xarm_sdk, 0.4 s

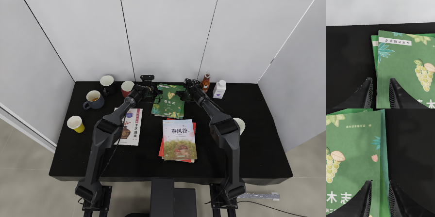R 511 -146 57, 44 10 -90, -23 -95 -22, 19. L 553 32 69, 56 -31 -77, -22 -95 22, 19. Camera -117 3 970, 52 -2 -85, -2 -100 1
right.set_servo_cartesian([510.7, -145.6, 57.4, -166.5, -23.0, -19.1])
right.set_gripper_position(159)
left.set_servo_cartesian([553.3, 32.3, 68.9, 164.3, -37.1, -3.6])
left.set_gripper_position(166)

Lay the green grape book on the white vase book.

right.set_servo_cartesian([509.6, -138.9, 33.6, -165.7, -23.6, -19.9])
right.set_gripper_position(153)
left.set_servo_cartesian([551.5, 33.5, 33.0, 164.8, -36.1, -4.9])
left.set_gripper_position(160)
